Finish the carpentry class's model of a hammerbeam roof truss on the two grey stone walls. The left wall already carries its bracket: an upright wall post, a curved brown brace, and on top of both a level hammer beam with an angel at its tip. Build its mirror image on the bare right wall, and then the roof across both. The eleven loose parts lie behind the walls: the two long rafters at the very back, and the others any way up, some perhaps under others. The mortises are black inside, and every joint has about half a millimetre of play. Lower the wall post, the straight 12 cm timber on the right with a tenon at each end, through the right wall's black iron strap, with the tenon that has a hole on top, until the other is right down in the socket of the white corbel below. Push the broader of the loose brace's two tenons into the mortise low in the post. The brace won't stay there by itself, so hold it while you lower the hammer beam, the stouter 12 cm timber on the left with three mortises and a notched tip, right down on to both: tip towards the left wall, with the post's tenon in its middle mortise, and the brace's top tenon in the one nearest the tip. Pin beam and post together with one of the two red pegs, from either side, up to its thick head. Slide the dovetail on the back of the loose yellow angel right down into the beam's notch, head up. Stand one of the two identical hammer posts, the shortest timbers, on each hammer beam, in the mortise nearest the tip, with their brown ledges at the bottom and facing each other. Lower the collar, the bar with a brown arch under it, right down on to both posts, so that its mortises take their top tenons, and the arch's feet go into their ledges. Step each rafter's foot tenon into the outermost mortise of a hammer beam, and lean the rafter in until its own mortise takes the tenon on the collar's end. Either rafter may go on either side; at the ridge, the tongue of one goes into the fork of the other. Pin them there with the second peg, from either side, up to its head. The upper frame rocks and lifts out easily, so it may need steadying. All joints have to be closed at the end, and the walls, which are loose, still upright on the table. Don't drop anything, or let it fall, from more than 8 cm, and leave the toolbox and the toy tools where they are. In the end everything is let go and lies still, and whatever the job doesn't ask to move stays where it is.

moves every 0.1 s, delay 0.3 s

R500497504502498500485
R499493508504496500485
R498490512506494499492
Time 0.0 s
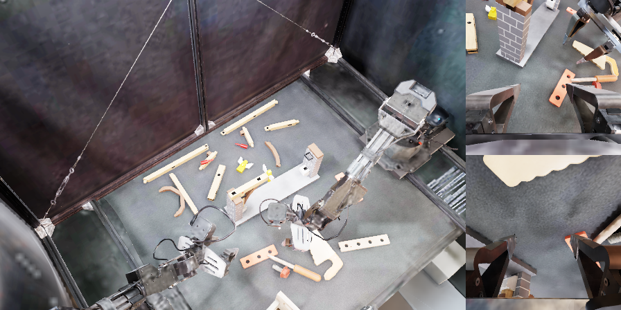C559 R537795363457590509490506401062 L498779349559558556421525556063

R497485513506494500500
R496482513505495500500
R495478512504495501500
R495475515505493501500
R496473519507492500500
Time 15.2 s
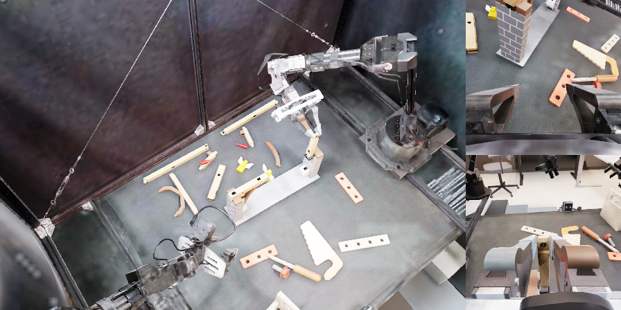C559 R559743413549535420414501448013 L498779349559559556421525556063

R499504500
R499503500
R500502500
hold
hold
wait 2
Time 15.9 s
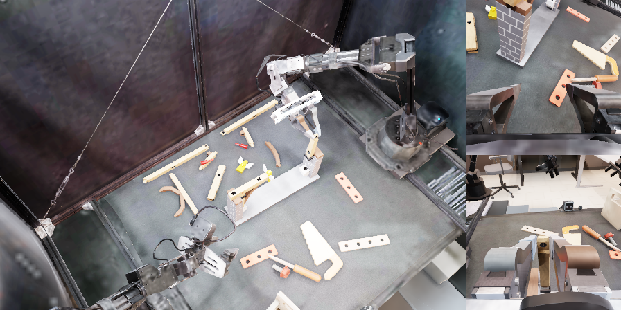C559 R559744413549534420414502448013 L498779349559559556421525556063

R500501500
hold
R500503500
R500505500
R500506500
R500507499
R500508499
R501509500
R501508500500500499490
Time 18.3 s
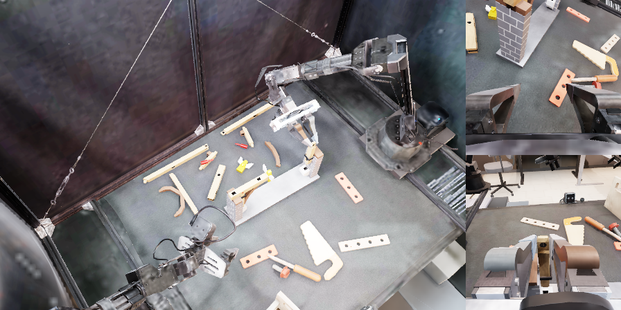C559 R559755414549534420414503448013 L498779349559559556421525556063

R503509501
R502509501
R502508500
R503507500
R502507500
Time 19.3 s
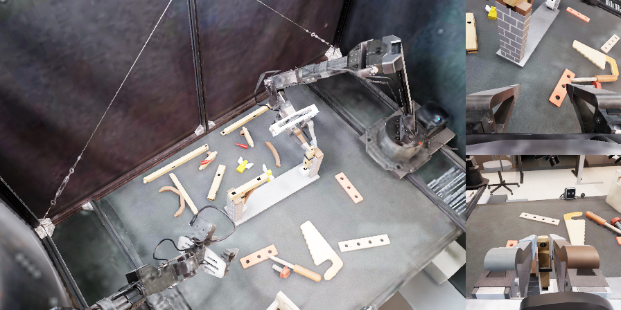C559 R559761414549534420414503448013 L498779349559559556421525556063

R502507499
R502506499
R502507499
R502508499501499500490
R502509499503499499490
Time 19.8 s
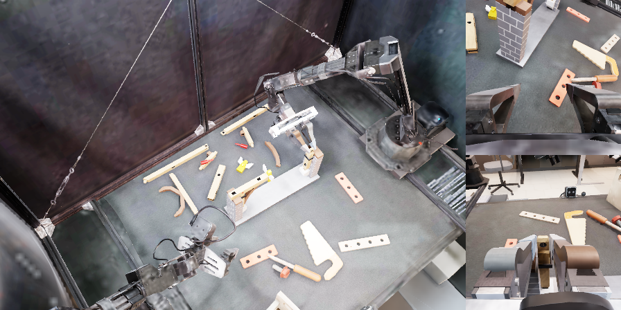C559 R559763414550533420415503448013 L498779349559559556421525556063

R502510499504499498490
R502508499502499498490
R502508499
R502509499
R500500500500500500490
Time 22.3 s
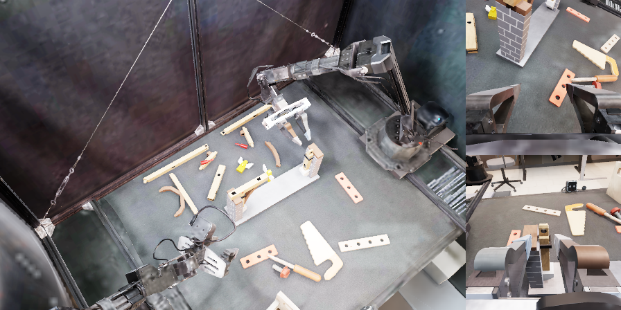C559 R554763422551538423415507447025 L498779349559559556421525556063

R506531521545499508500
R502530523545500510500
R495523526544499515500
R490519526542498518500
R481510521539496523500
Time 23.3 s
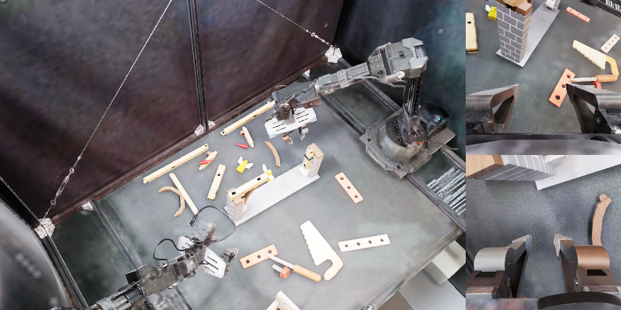C559 R550786439523597511406525476025 L498779349559559556421525556063

R475498492508493514500
R482505495505495509500
R491506500503498504500
R496505501502499502500
R498503502
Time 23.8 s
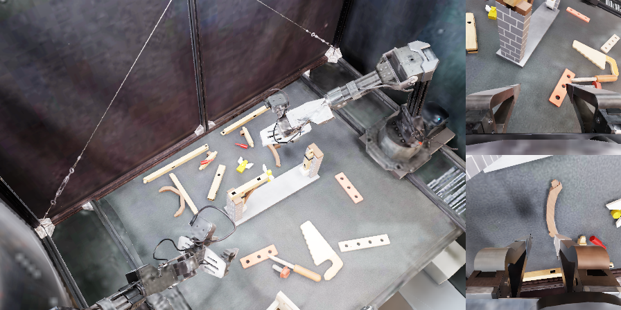C559 R538784435492594532405502468025 L498779349559559556421525556063

R498502502
R499502502
R499502502
R499501501
hold
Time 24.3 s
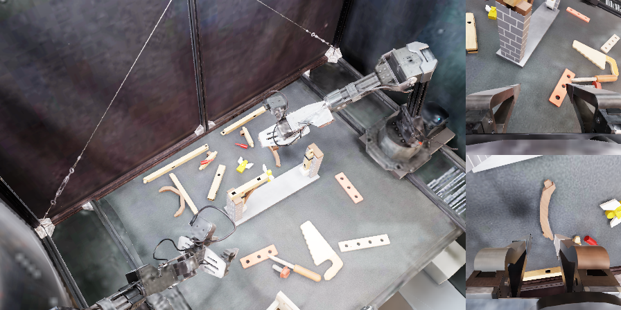C559 R536786435489594533405500468025 L498779349559559556421525556063

hold
hold
hold
R500500500500499500511
R500500500500500500511
R500500501500500500506
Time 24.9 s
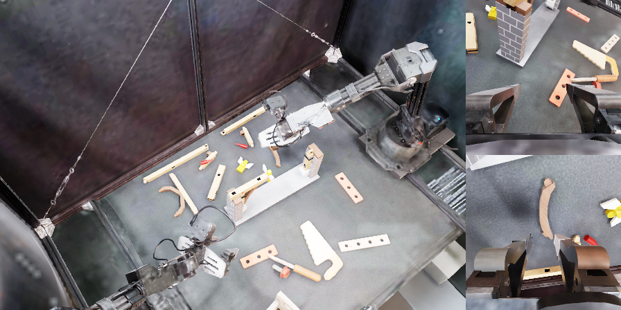C559 R536786435488593534406500467025 L498779349559559556421525556063

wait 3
R500503501
R500506500
R499504500
R499505501
R499507501
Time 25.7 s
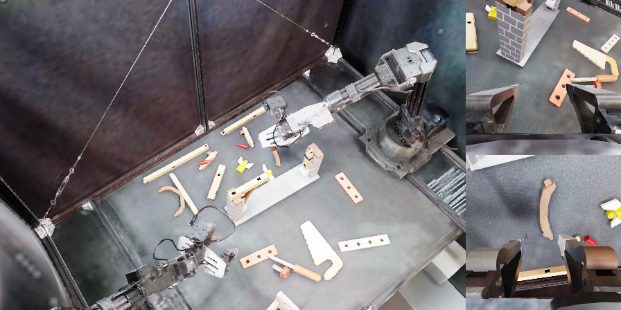C559 R536786435488593534406500467035 L498779349559559556421525556063

R500507500
R500507501
R500507500
R500506501
R500507501
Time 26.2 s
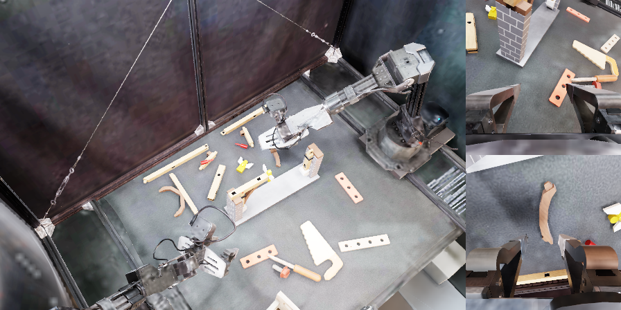C559 R536789435488593534406500466035 L498779349559559556421525556063

R500508501
R500507501
R500507501
R500507500
R500507501
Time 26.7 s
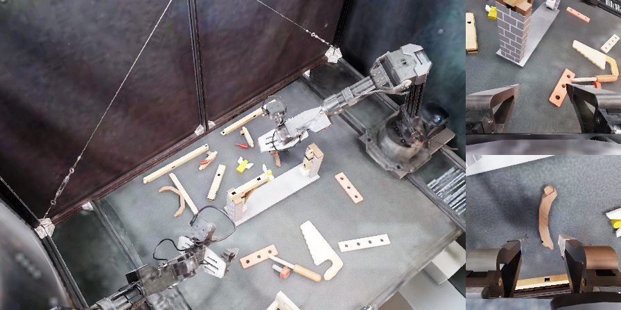C559 R536792435488593534406500466035 L498779349559559556421525556063

R500507500
R500508500
R500507500
R500507500
R500507500
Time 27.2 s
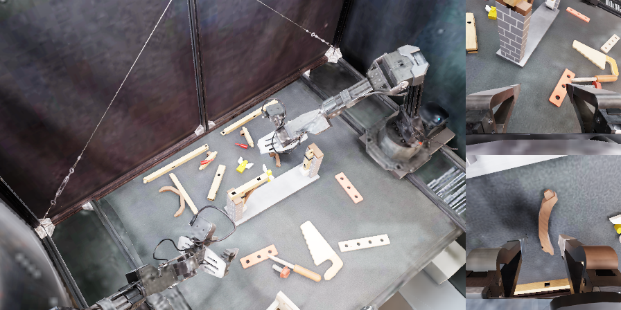C559 R536795435488593534406500466035 L498779349559559556421525556063

R500506500
R500506500
R501508500
R501507500
R500506500
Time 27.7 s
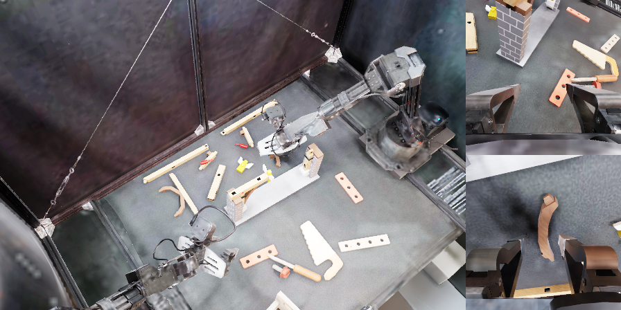C559 R536798435488593534406500467035 L498779349559559556421525556063

R500505500
R500504500
hold
hold
hold
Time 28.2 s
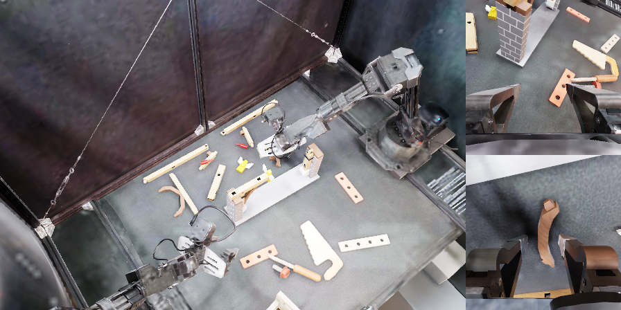C559 R536800435488593534406500466035 L498779349559559556421525556063

hold
R500499500500500500464
R500500499500500499464
R500500500500500499478
R500500500500500500490
R499500500500500500490
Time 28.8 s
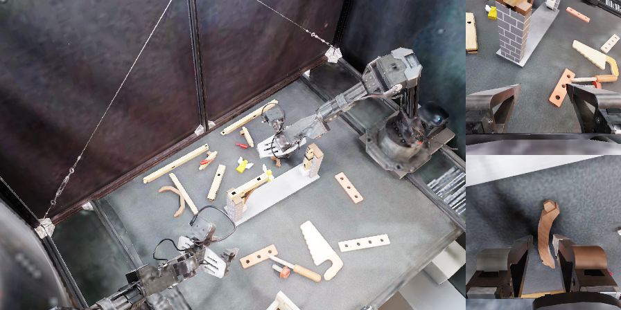C559 R536801435488593534406500467016 L498779349559559556421525556063

R500500500500500500490
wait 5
R499488499
R498476499
R493460496495504501490
R488447492491509503490
R495451484483516495490
R504460477477520487490
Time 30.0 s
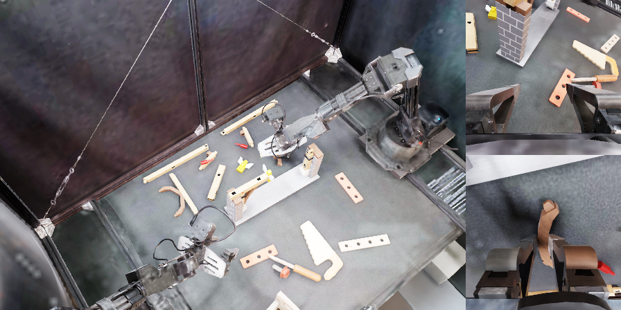C559 R537798435491594534406503467010 L498779349559559556421525556063

R513471469471519478490
R519481463469516473490
R520485460466511471490
R519483460465508471490
R514479464463505472490
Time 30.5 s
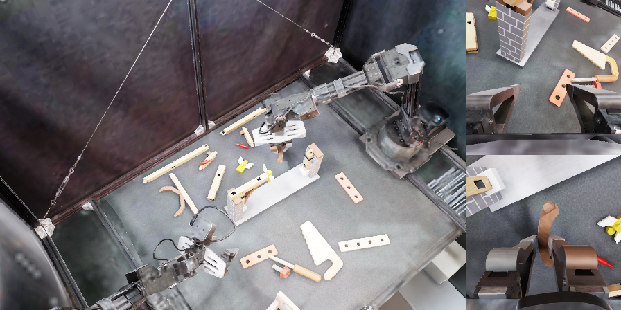C559 R539783425515599505402516488010 L498779349559559556421525556063

R510477468463504473490
R505477475464503476490
R501478482465502479490
R499485490470502482490
R497492496473502484490
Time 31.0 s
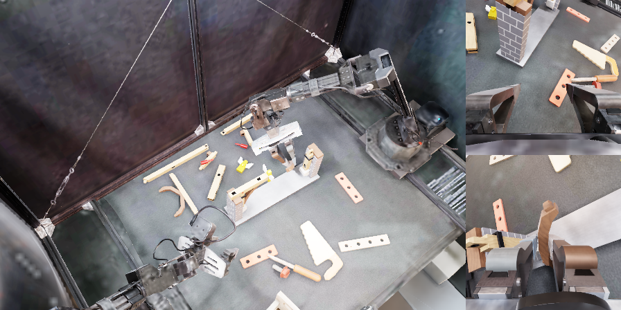C559 R546777410554571455416550479010 L498779349559559556421525556063

R501498502481502489490
R506501506487502492490
R510501508493502496490
R512501508496501497490
R508498506498501499490
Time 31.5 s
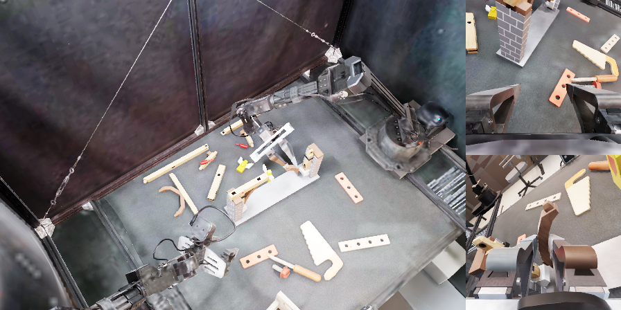C559 R547775407567534434430558459010 L498779349559559556421525556063

R504496503
R501494501
R500493501
R500493500
R500493501
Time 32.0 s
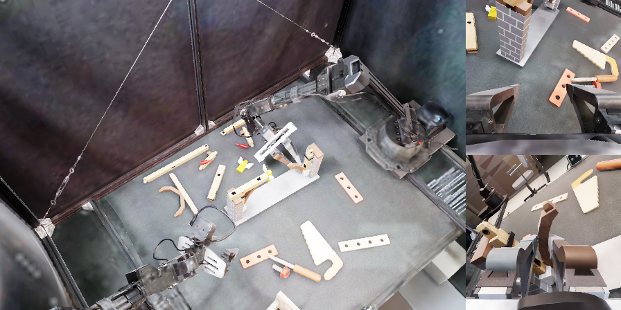C559 R550777409568529432432559457010 L498779349559559556421525556063

R499493501
R499494500
R499495499
R500497499
hold
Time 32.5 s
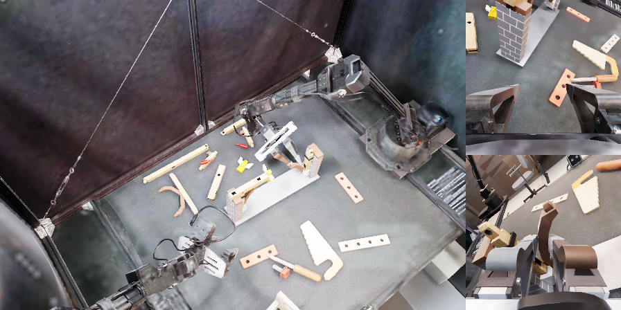C559 R551777409567529432432559457010 L498779349559559556421525556063

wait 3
R501500501
hold
R501500502
R501500503500501499490
R501500503
R501499503
hold
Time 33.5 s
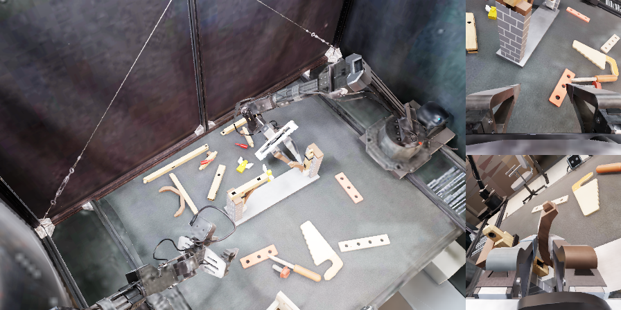C559 R551775409567529432431558457010 L498779349559559556421525556063

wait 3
R500500502
R500500502501500499490
R502500502
R503500502
R504501502
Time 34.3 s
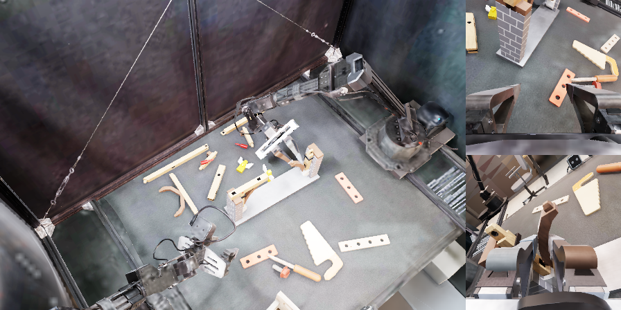C559 R551775410567528431431559457010 L498779349559559556421525556063

R503501503
R503501503
R504501503
R504502504
R504502503
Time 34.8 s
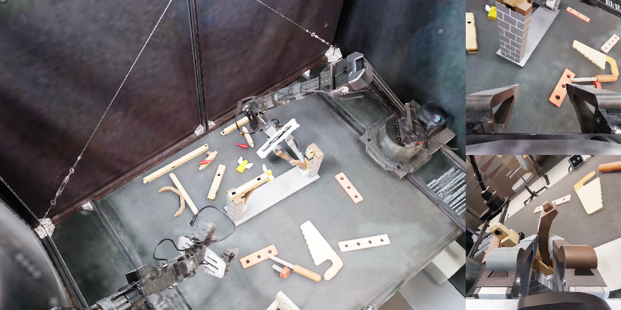C559 R552775410567528431431559457010 L498779349559559556421525556063

R505502503
R500500500500500500490
hold
hold
hold
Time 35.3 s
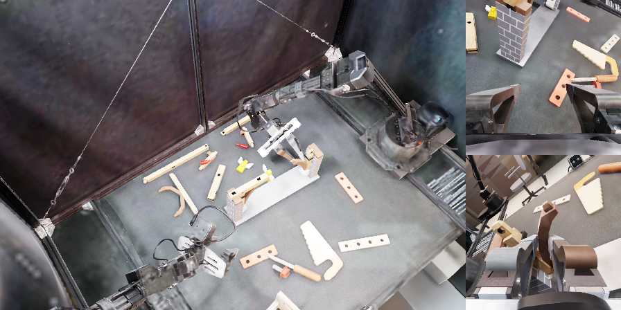C559 R553775411566529430430558458010 L498779349559559556421525556063

R501501500500499500508 L495502503503502505495
L490505506507504511495
R500501500501500498500 L481511520507503521495
R499501499502500496500 L475515532505500527495
R499502499502499497500 L467513549503496533495
R500503499 L462510558501494536495
R500504499 L456504563498493537495
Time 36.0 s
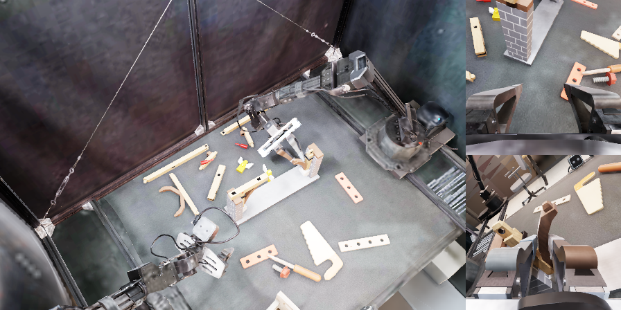C559 R553775411566528430431559458011 L494782352551564557421509561056

R500504499 L453498564495491537495
R499505499 L451494560489488533495
R499505500 L450491556484485531495
R500503500 L458492545477482523500
R500502499 L467493536473480516500
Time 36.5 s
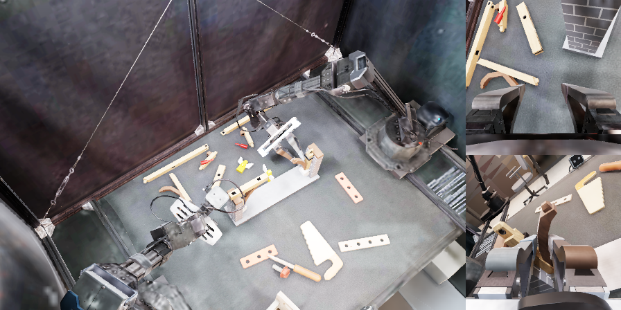C559 R553774411567528431432560458011 L477787376505583556425466557048

L491498524471479504500
L511500517472477495500
L532503511477478488500
L543504507481479484500
L544504504488482485500
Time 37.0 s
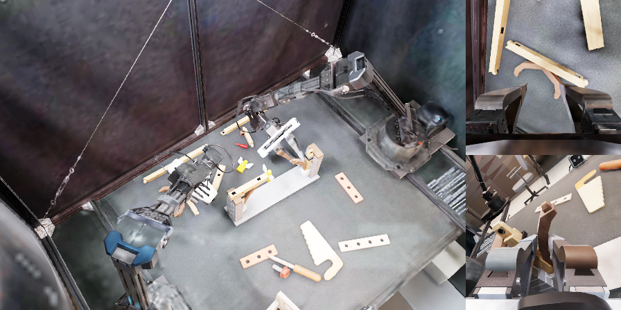C559 R553775411567528431432560458011 L465788391471594516421467553044

L538504503493483487500
L527505503497488491500
L518507503499493494500
L510501504501497496500
L506495504502498498500
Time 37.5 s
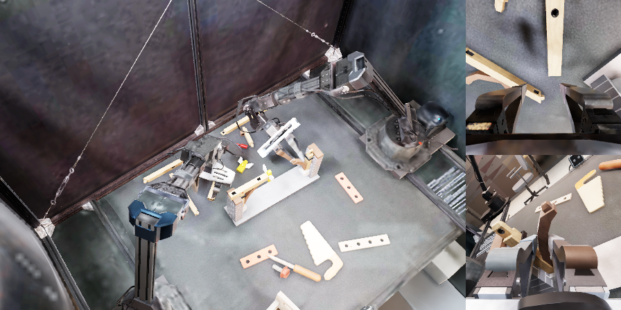C559 R553775411567528431432560458011 L481794392489598485406495534044

L503491504
L502489505
L502489505
L502489505
L502491503
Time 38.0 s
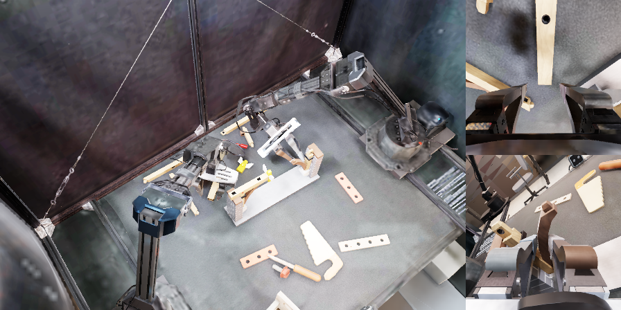C559 R553775411567528431432560458011 L484798392493598482404498529044

L501492502
L501493502
L501495501
L500498501
hold
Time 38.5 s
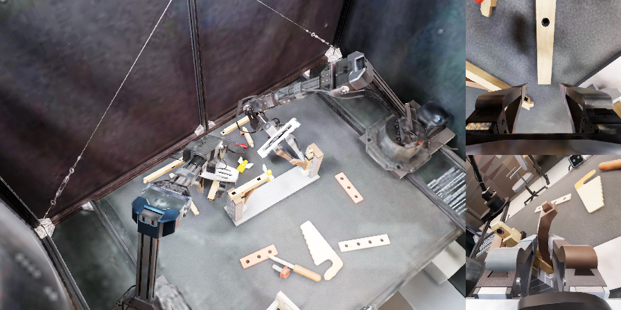C559 R552775411567528431432560458011 L484796393493598484404498529044

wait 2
L500503499
L500506499
L499506498
L498508497
L498511496
L498513495
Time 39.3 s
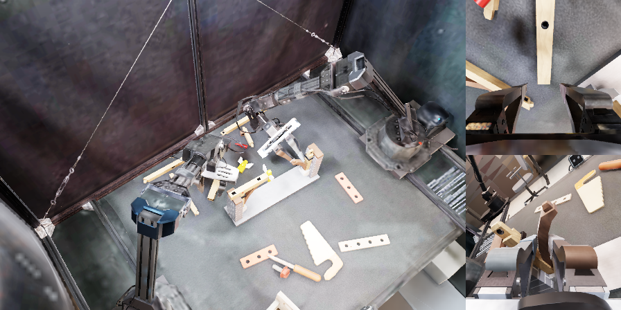C559 R553775411567528431432560458011 L485795394494599485404498529044

L497516494497500501500
L497518493496500501500
L497518494496500501500
L497517494497500501500
L498516494
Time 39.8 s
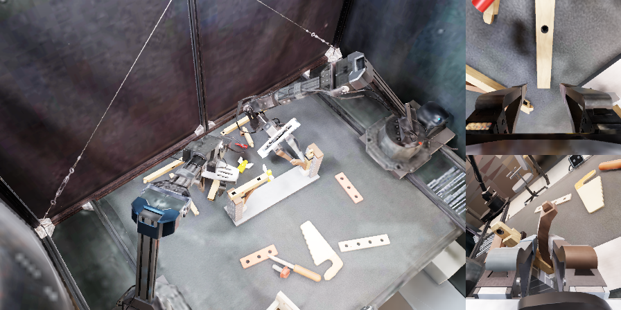C559 R553775411567528431432560458011 L485797395495599487404499529044

L497516493
L497516493497501501500
L497516494497500501500
L497515494
L497515493497500501500
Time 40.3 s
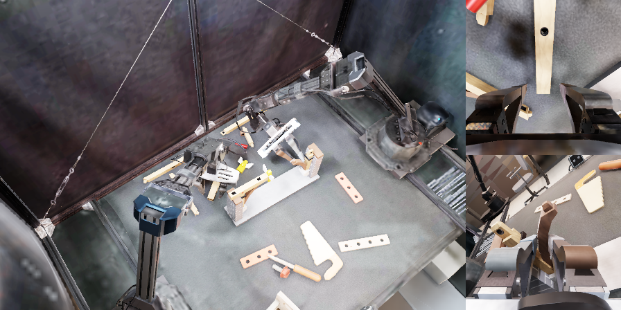C559 R553775411567528431432560458011 L485800395495599486404499529044

L497515492497501501500
L497515492497501501500
L497516493497500501500
L500500500500500500500
hold
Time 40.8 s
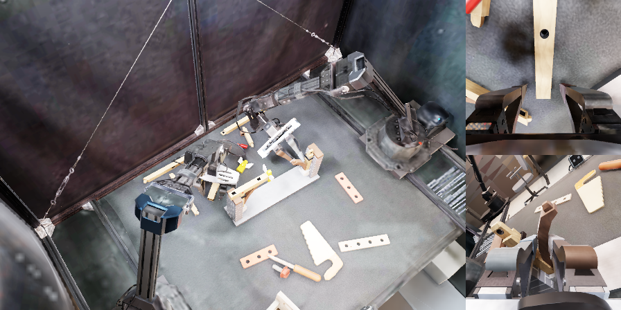C559 R553775411567528431432560458011 L485802395495599486404499529044

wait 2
L499499498
L498498497
L497498496
L497500494
L497502492
L497503492
L497503493
L497503495
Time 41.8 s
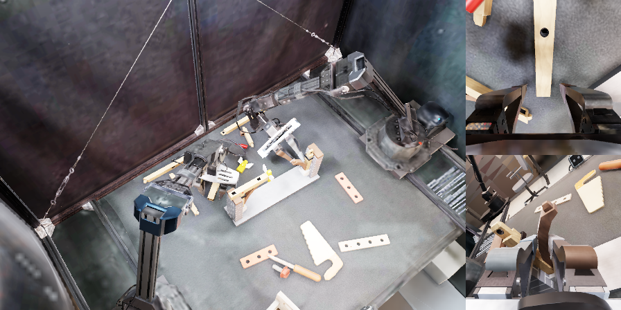C559 R553775411567528431432560458011 L485801395495599487404499529044

L498503496
L497503496
L498502496
L498502496
L499502497
L499501499
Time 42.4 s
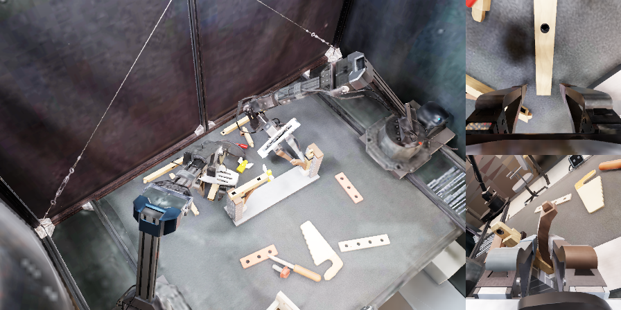C559 R553775411567528431432560458011 L485801394495599487404499528044

hold
hold
hold
L500500499500500500460
L500500500500500500460
L500500500500500500470
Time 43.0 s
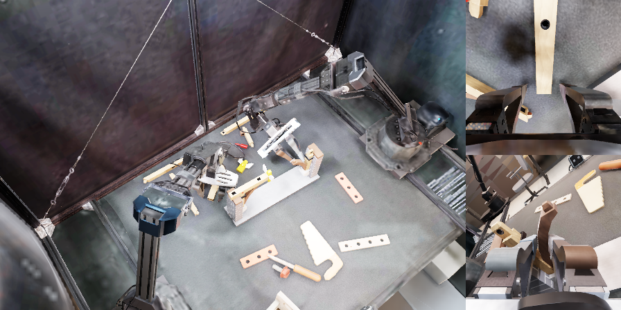C559 R553775411567528431432560458011 L485802393495599486404499529044

L500500500500500500482
L500500500500500500482
L500500500500500500482
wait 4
L500489500
L500477501
R500501500501500499500 L499462508507499505490
L500454516513499509490
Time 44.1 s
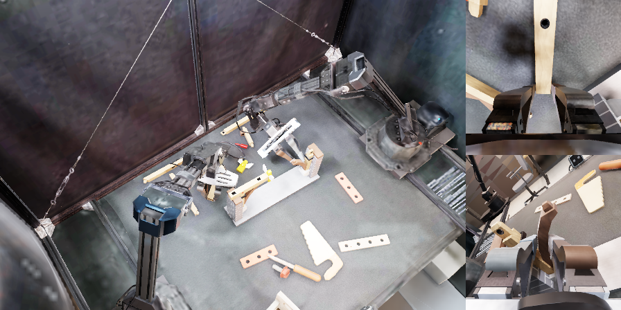C559 R553775411567528431432560458011 L484802393495599486404499529019

L504444525521502516490
L507438531525505521490
L517434535528511526490
L524433536528515529490
L537435531526518531490
